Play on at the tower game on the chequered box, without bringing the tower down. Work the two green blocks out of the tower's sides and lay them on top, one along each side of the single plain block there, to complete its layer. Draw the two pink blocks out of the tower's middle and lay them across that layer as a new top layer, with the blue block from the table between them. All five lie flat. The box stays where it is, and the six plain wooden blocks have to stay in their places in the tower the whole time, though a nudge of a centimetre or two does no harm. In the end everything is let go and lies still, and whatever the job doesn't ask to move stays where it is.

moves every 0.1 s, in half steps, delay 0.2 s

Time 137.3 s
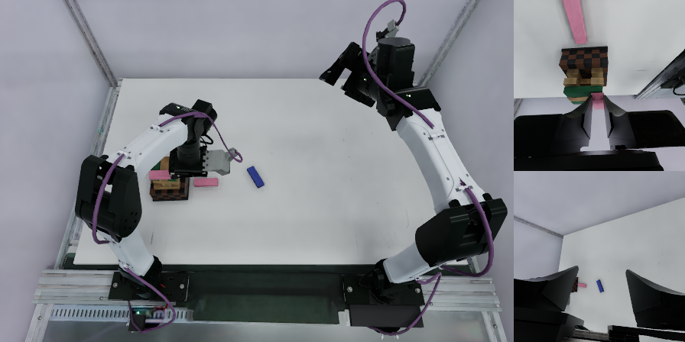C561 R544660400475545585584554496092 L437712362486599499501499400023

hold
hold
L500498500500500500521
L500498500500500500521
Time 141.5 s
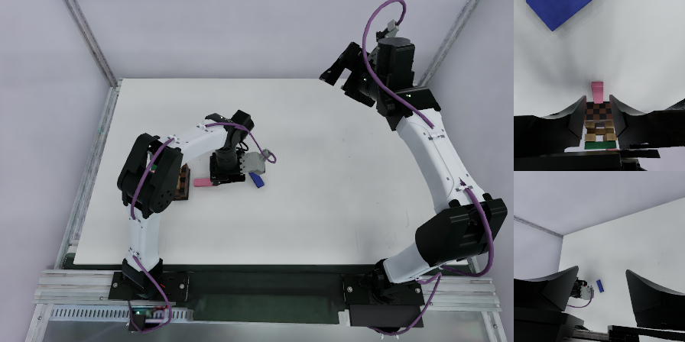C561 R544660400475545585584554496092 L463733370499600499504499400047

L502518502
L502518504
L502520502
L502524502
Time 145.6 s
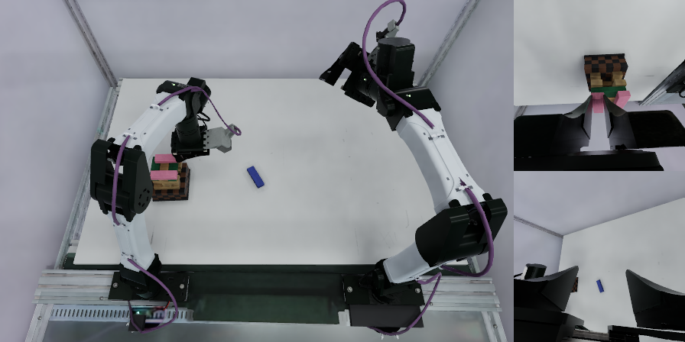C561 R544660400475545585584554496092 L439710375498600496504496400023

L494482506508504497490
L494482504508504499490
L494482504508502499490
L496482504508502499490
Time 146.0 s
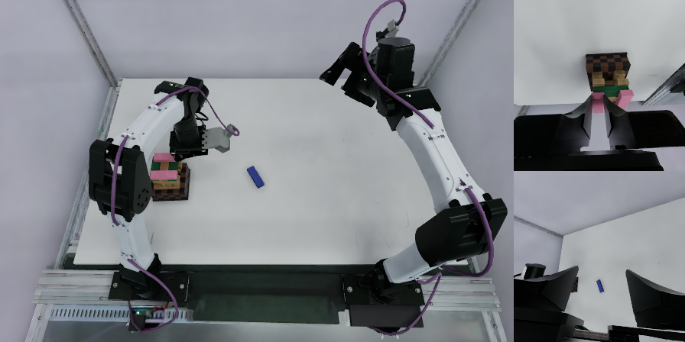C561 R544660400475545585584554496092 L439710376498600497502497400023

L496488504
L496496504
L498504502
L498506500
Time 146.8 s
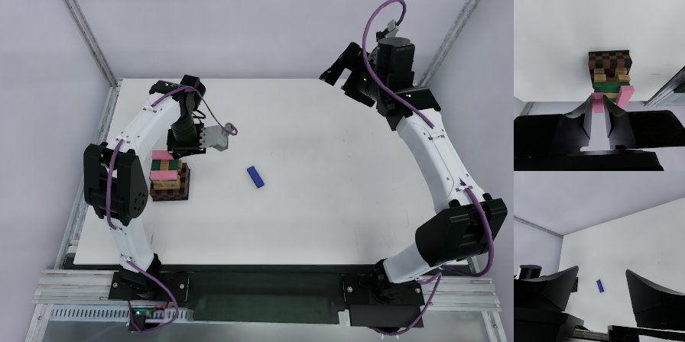C561 R544660400475545585584554496092 L438708377499600501501501400023

L498508500
L496514502
L496514502
L494516502
L492518501500498502490
L492516501
L494512502
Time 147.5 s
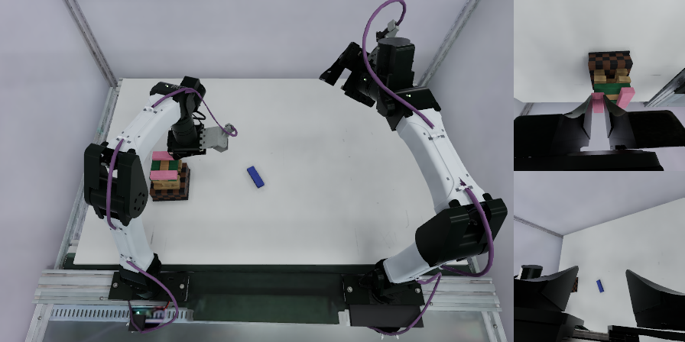C561 R544660400475545585584554496092 L438709376499600501501501400023

L498506504
L498504502
L498504500
L498504500
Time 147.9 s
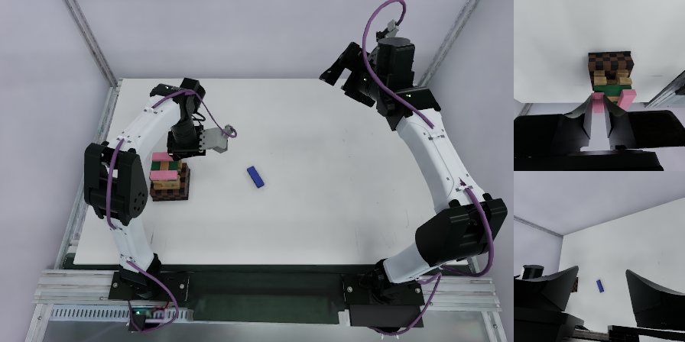C561 R544660400475545585584554496092 L437710377499600502502502400023

L498504500
L498504500
L498504500
L498504500
L498504500
L498504500
L500504500
L500504498
L500504498
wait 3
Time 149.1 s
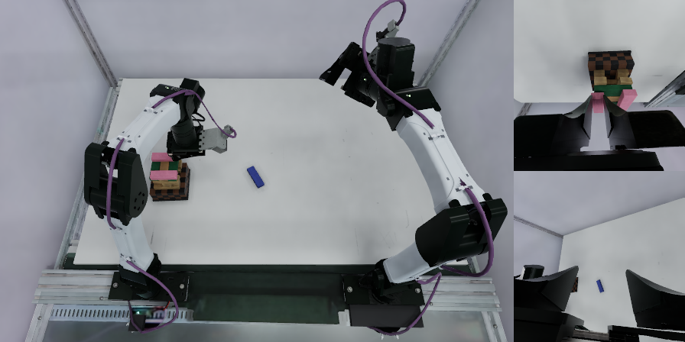C561 R544660400475545585584554496092 L437711377498600501502501400023

hold
L502500500500500500521
L502500500500500500521
L502500500500500500519
hold
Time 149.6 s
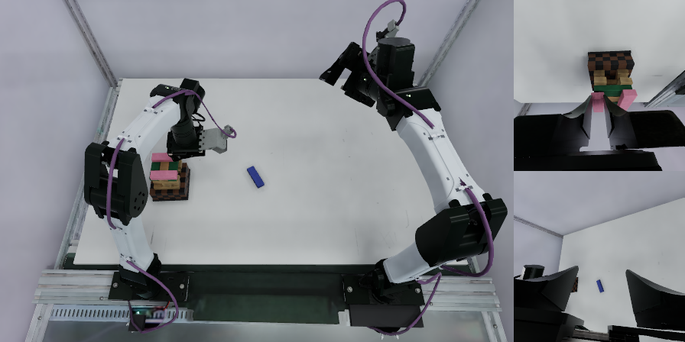C561 R544660400475545585584554496092 L437711377498600501502501400033

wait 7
L506482500
L514466499
L536450499502498498500
L558440496502496496500
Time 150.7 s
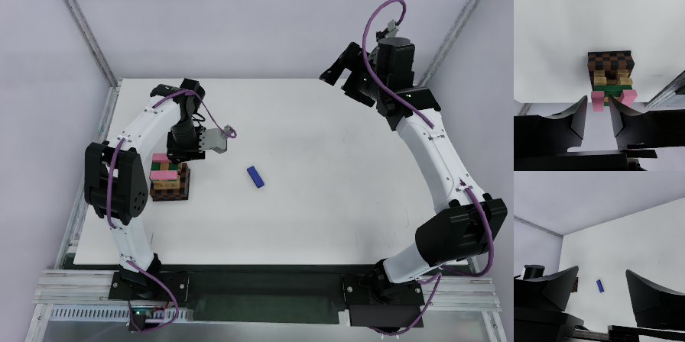C561 R544660400475545585584554496092 L437711377498600501502501400043

L592472503505486490520
L614510508505476482520
L634546510504464474533
L653562519508458467520
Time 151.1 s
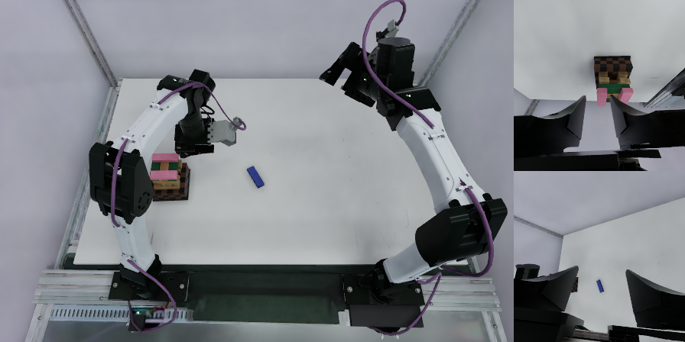C561 R544660400475545585584554496092 L446705378500600505503505400055

L667558520511456461523
L675554519511456457511
L664546510507458456507
L652540507505462458500
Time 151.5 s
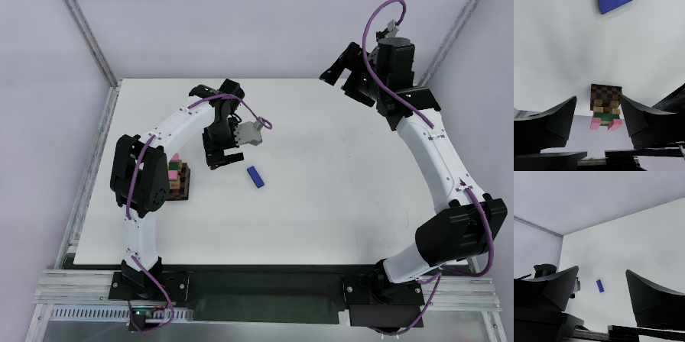C561 R544660400475545585584554496092 L465715379508599507519505402087

L630528503503468462500
L614520500502472466500
L592510499500480472500
L576504500500484476500
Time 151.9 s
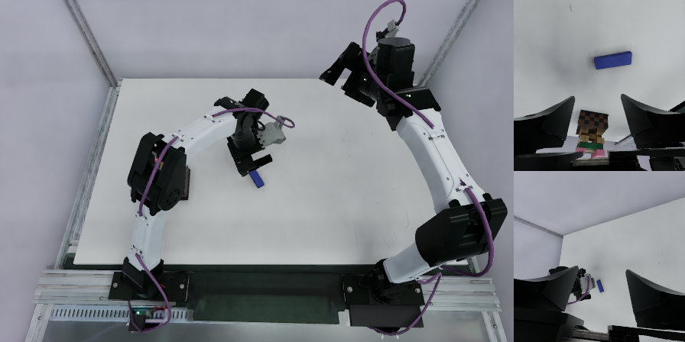C561 R544660400475545585584554496092 L484724379520597510535503406090

L554498500499490482500
L540492503501494484500
L534486506503496486500
L530486506505500486500
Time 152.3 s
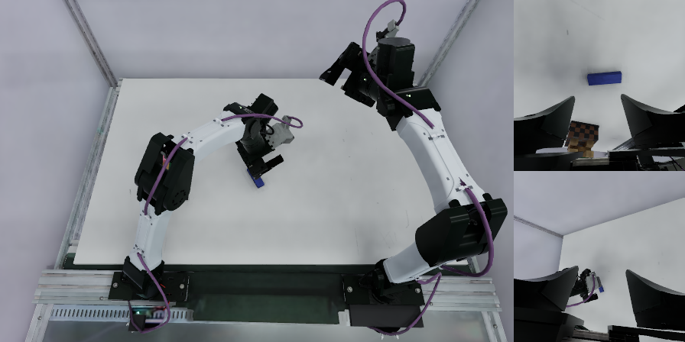C561 R544660400475545585584554496092 L491727378525596511542499409090

L528486504503500488500
L526486502503502490500
L522486500503502492500
L518488501503502492500
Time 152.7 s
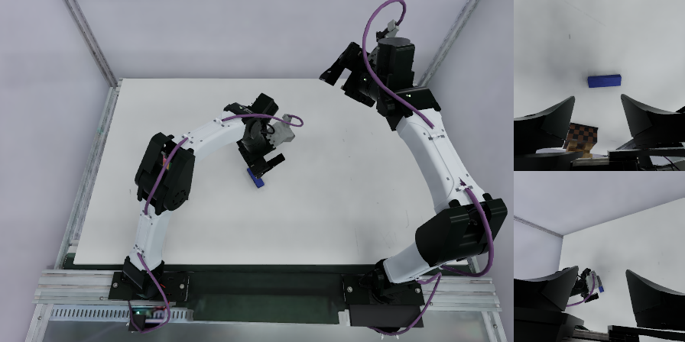C561 R544660400475545585584554496092 L493727378527595512544499410090

L512488505502500494500
L506488506
L502490506
L500490506
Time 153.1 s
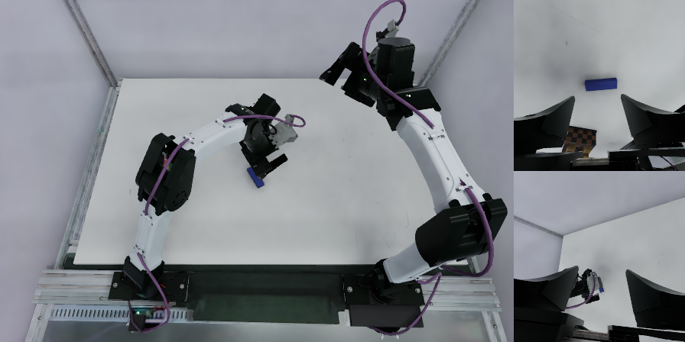C561 R544660400475545585584554496092 L495726378530595512543498410090

L498494504
L498496502
L496496502
L496496502
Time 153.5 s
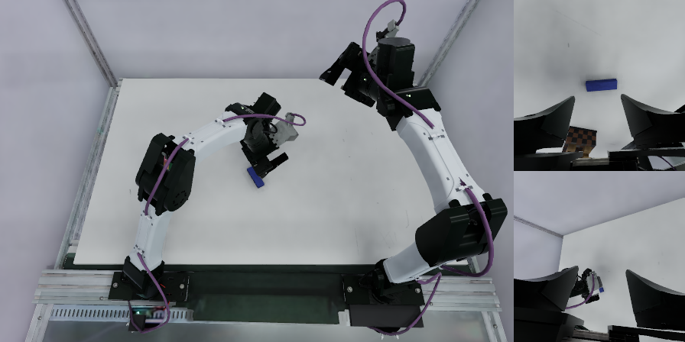C561 R544660400475545585584554496092 L496726378531594512543498410090

L496496502
L496496502
L498496502
L498496500
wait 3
L496514494500498500500
L497528488500494500500
L497542484500492500500
L497550482500492502500
L501542488502494502500
L503536492
L504534494
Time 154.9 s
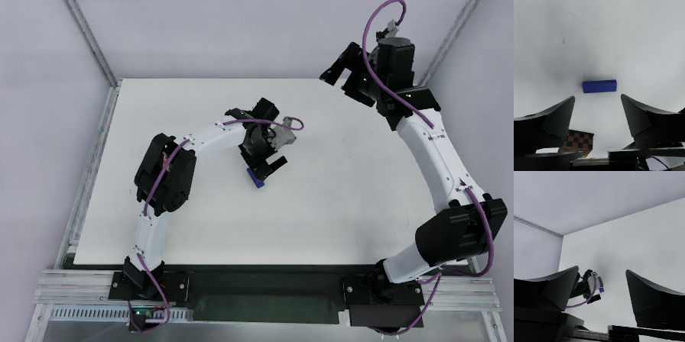C561 R544660400475545585584554496092 L495730377530594512546497411090

L503536492
L501536492
L501538492
L499542490
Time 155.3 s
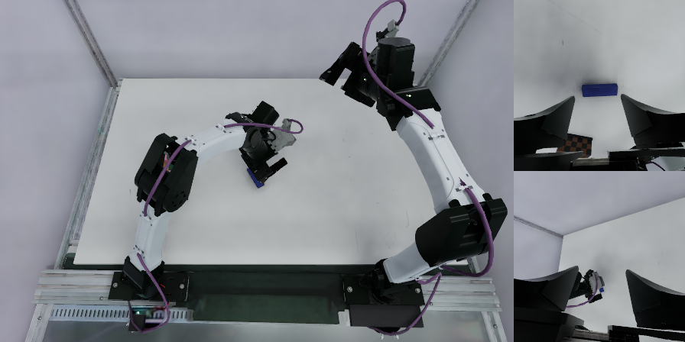C561 R544660400475545585584554496092 L495732377531594514547498412090

L499542488
L497540488
L497538486498500506500
L497534486498500506500
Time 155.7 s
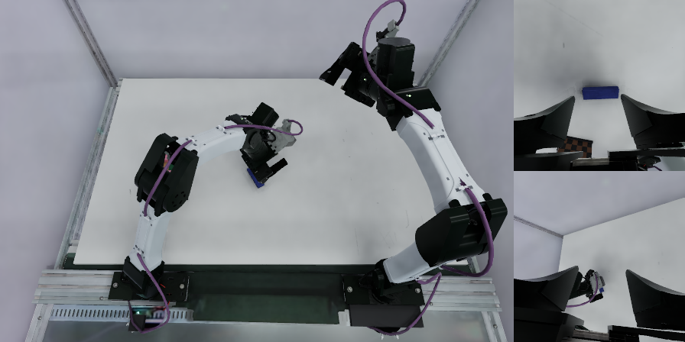C561 R544660400475545585584554496092 L496733378532593516547498412090

L495536486498502506500
L495534484497502508500
L495534484495502508500
L495528486498502506500
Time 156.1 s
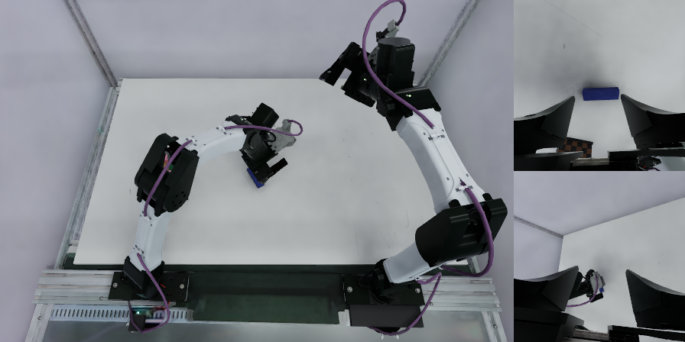C561 R544660400475545585584554496092 L496734378532593516548499412090

L497524492
L494522496
L496514500
L500506502
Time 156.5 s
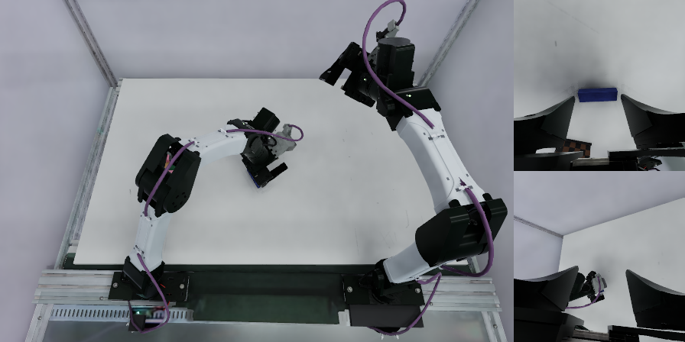C561 R544660400475545585584554496092 L496736376531594515547499412090

hold
hold
hold
L500498500500500500485
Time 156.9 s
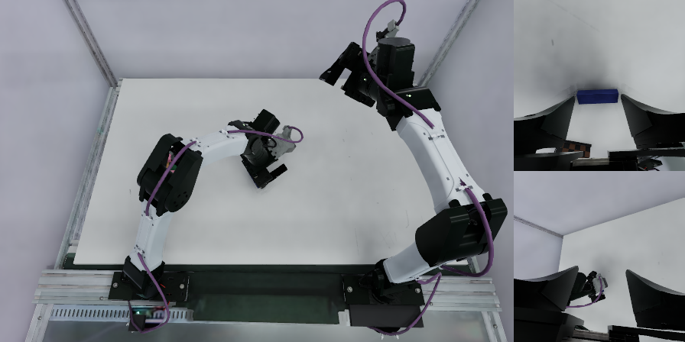C561 R544660400475545585584554496092 L495738376530594515547499412090

L500500500500500500485
L500500500500500500473
L500500500500500500483
L500500500500500500487
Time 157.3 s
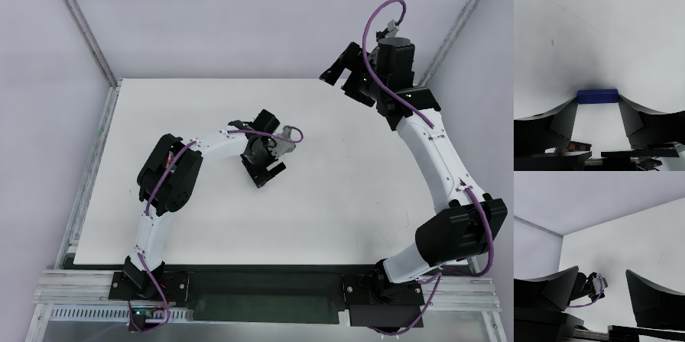C561 R544660400475545585584554496092 L495738376530594515547499412075

L500500500500500500488
L500500500500500500488
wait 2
L500480500
L500462500
L490436503500494500490
L479412509500490500490
L450394520502474498490
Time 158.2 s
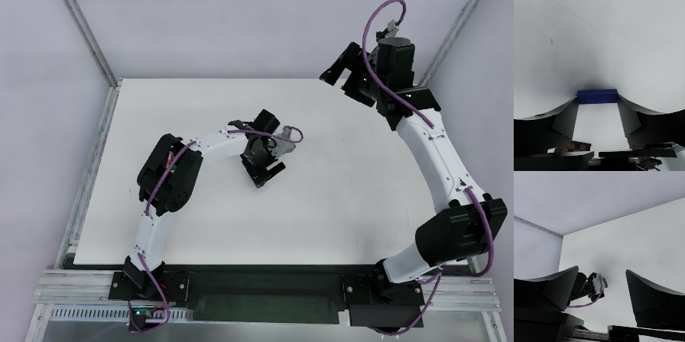C561 R544660400475545585584554496092 L495737375529595514547499412073

L422382526504460496490
L385368532508442495490
L363364532510432495490
L353370515508426495490
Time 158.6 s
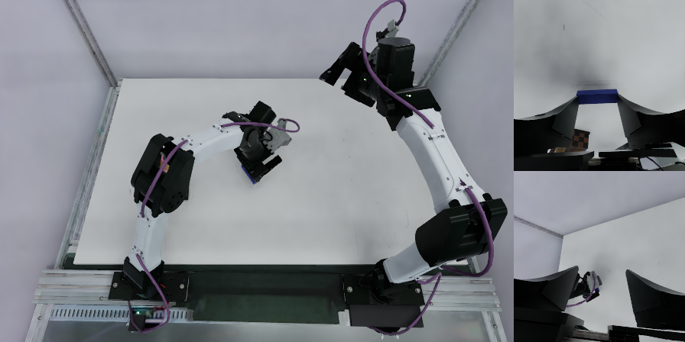C561 R544660400475545585584554496092 L490729377527595515555498416073

L348384497504424496490
L345398479502422496490
L344406469502420496490
L347422455500418498490
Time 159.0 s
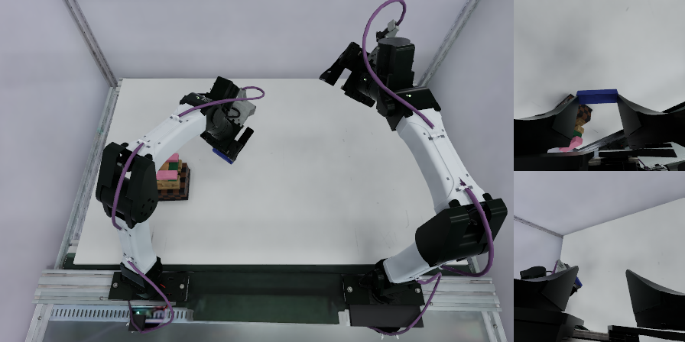C561 R544660400475545585584554496092 L470710383523593530580500440073

L351436449498418500490
L368466446492426501490
L380492445488434501490
L403516455490454501490
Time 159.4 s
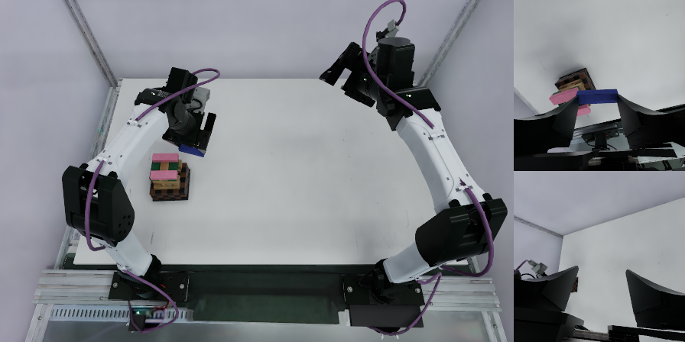C561 R544660400475545585584554496092 L448699379511592539597499475073

L421530462492472501490
L444524476498486502490
L459512491504492500490
L476496502510498499490
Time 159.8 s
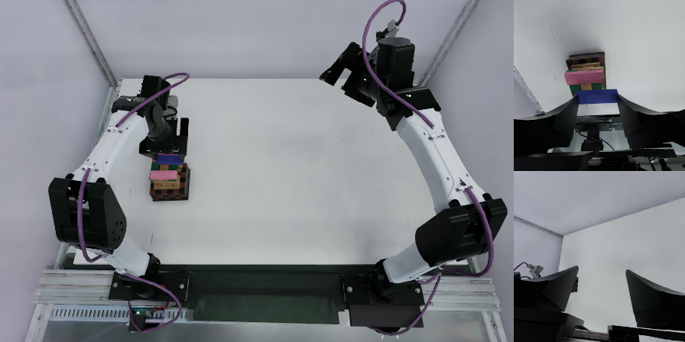C561 R544660400475545585584554496092 L433703373501595532600500498073

L486486505512500499490
L490482503510502499490
L492480503510502501490
L492482501508502501490
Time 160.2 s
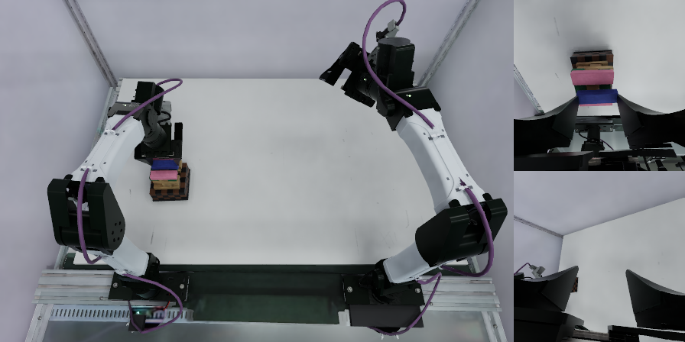C561 R544660400475545585584554496092 L430706372500595532600500501073

L492484501508502501490
L492486499506502500490
L494492500
hold
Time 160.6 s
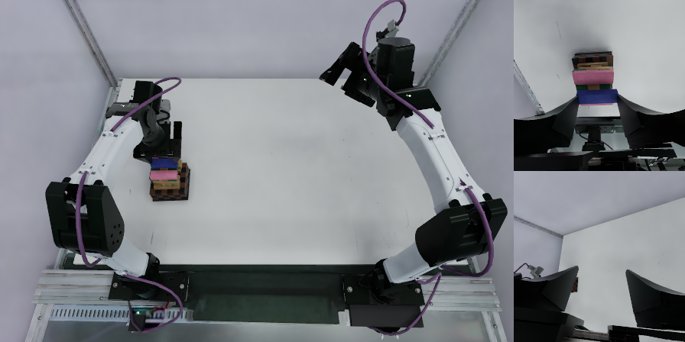C561 R544660400475545585584554496092 L429704373500594534600500500073

hold
hold
hold
hold
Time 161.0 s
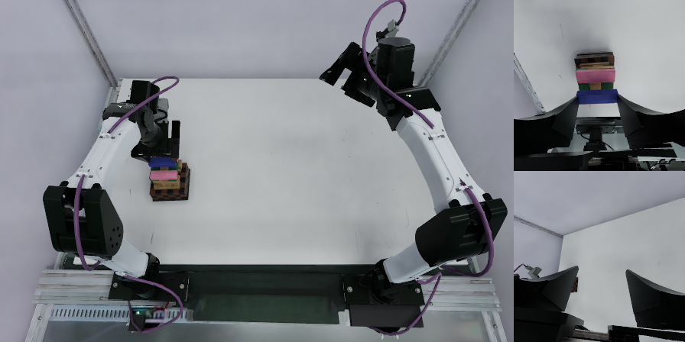C561 R544660400475545585584554496092 L429704373500593536600500500073

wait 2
L500512502
L500518504
L498520506
L498520506
L497520508
L500520506
L500522504
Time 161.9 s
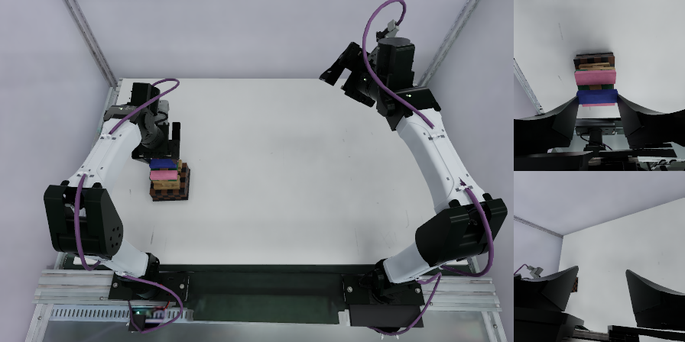C561 R544660400475545585584554496092 L429706373500593536600500500073

L500522504
L500522504
L500516504
L500510506
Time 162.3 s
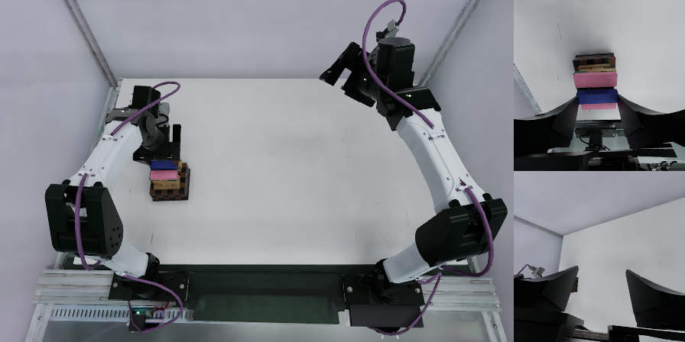C561 R544660400475545585584554496092 L428708373500593536600500500073

L500508506
L500508504
L500508502
L500508502
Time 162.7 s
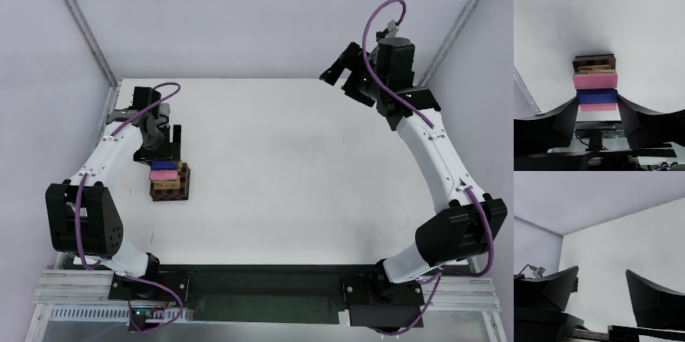C561 R544660400475545585584554496092 L428708373500593536600500500073

L500504502
hold
hold
hold
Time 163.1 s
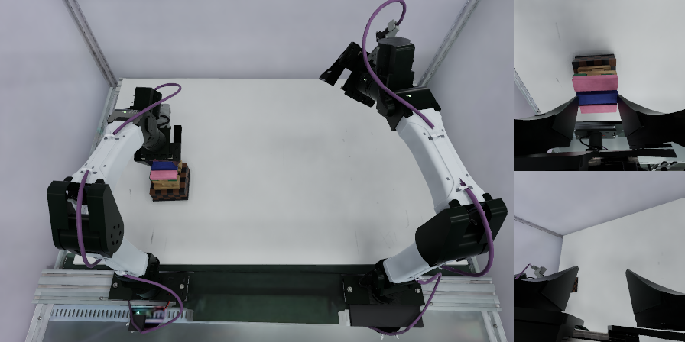C561 R544660400475545585584554496092 L429710373500594535600500500073

hold
L500498500500500500519
L500498500500500500519
L500498500500500500517
hold
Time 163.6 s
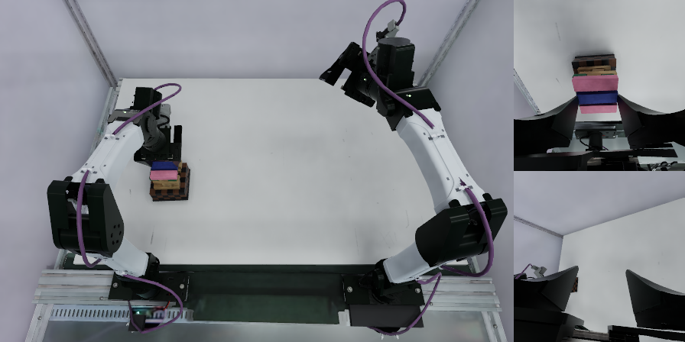C561 R544660400475545585584554496092 L429710373500594535600500500082

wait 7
L500484498
L500468494
L499452480
L500440470
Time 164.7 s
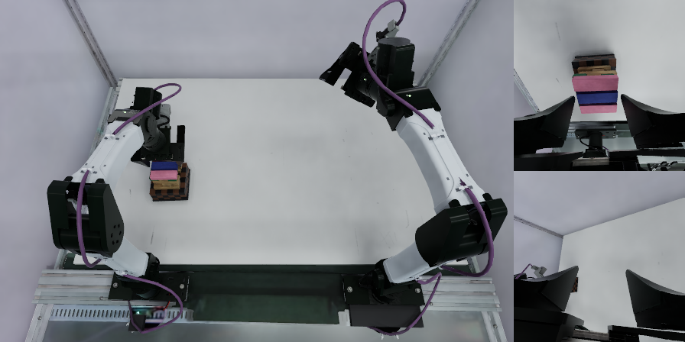C561 R544660400475545585584554496092 L428709373500594535600500500090

L501438456
L502436450
L501442458
L503454464
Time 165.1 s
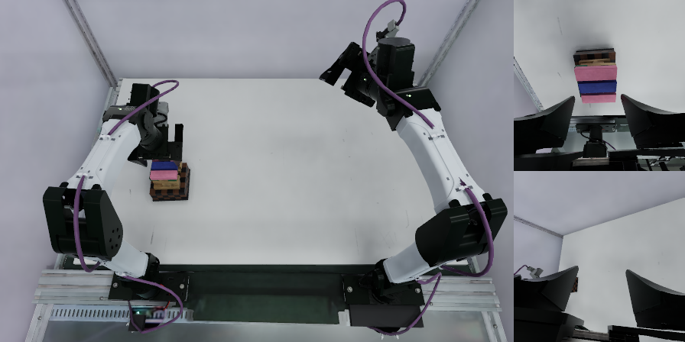C561 R544660400475545585584554496092 L428704370500594534600500500090

L502470476
L503480484
L503482490
L504482494
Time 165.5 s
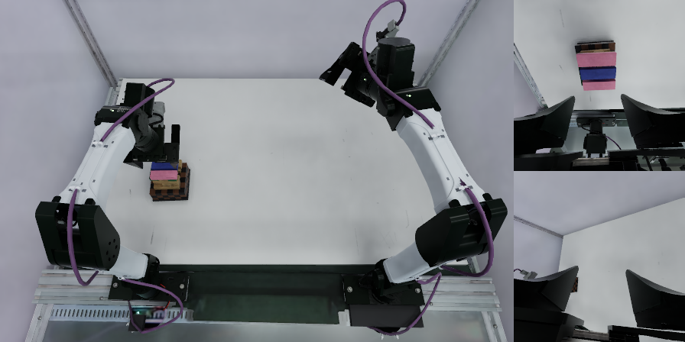C561 R544660400475545585584554496092 L428699366500594534600500500090

L504480496
L504480496
L504482496
L502486498
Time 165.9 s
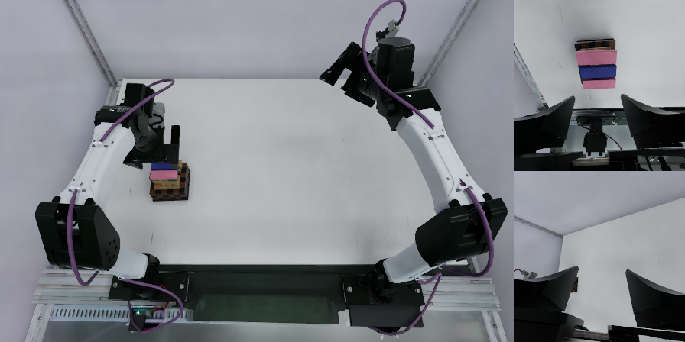C561 R544660400475545585584554496092 L428699365500594533600500500090

L502494498
hold
L504504500
L502504500
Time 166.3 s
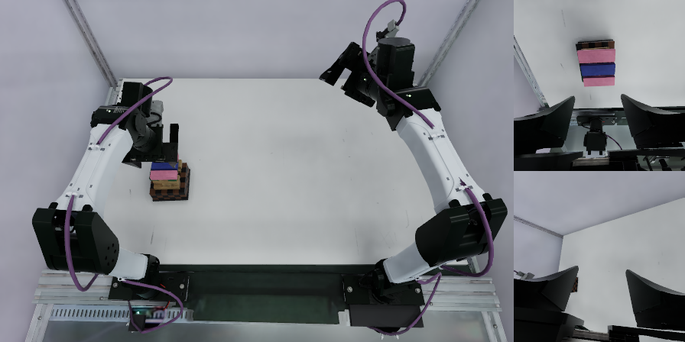C561 R544660400475545585584554496092 L428697365500593536600500500090

hold
hold
hold
hold
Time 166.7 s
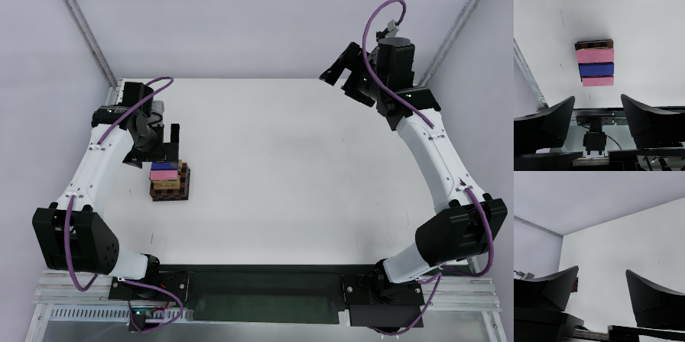C561 R544660400475545585584554496092 L428697365500593536600500500090

hold
hold
hold
hold
